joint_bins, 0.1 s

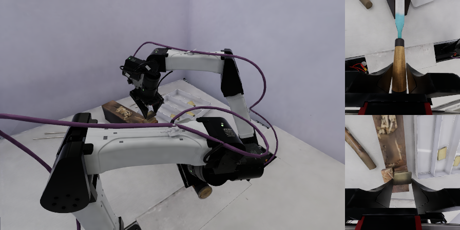R joints 43 116 114 -70 14 34, 329 -25 166, 40 4 -92, 12 -99 1, 49. L joints -115 87 80 -89 -47 -109, -9 36 186, 70 -23 -67, -20 -97 12, 33. Camera -251 274 633, 65 -47 -60, -59 -81 0

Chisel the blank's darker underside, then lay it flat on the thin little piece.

128 128 127 129 128 128 98 128 128 128 128 128 128 60
